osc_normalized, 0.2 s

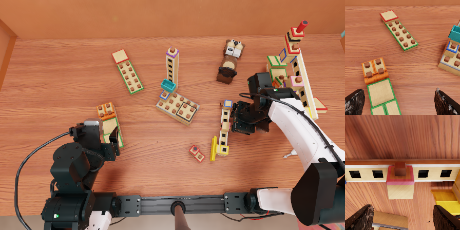R 275 -195 91, 4 25 -97, -98 20 1, 52. L 225 234 218, 86 -7 -51, -7 -100 3, 69. Camera 60 34 796, 34 -1 -94, -3 -100 0

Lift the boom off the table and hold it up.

[0.000, 0.000, 0.000, 0.000, 0.000, 0.000, -0.07, 0.000, -0.002, -0.002, 0.000, 0.000, 0.000, -0.44]
